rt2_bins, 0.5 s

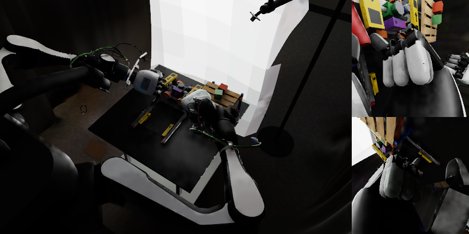R 386 -170 133, -25 23 -94, -67 -74 0, 51, tips 35 108 72, 37 34 78, 23 74 6, 39 72 -7, 54 70 -19. L 520 98 87, 33 4 -94, 3 -100 -3, 15, tips 36 -94 72, 35 -52 75, 19 -74 13, 34 -73 -1, 49 -73 -14. Camera -164 -429 899, 55 34 -77, 53 -85 0

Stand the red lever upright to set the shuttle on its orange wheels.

0 128 128 128 128 128 128 104 128 128 128 128 128 128 128 128 128 128 128 128 128 128 128 126 128 126 129 128 128 231 128 128 128 128 128 128 128 128 128 128 128 128 128 128 128
